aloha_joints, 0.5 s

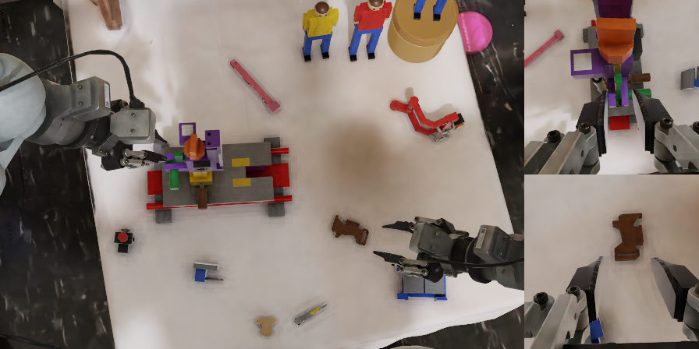R joints -40 18 -61 97 38 15 0, 271 -206 44, 41 58 -70, 83 -55 4, 42. L joints 4 -45 43 -86 -14 17 67, 453 90 206, -9 -47 -88, -98 20 -1, 20. Camera 107 33 1359, 23 -6 -97, -25 -97 0
[0.074, -0.784, 0.758, -1.497, -0.248, 0.304, 1.173, 0.20, -0.702, 0.308, -1.062, 1.697, 0.662, 0.260, -0.007, 0.42]

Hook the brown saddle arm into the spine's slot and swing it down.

[0.074, -0.784, 0.758, -1.497, -0.248, 0.304, 1.173, 0.20, -0.702, 0.303, -1.067, 1.687, 0.623, 0.268, 0.002, 0.42]
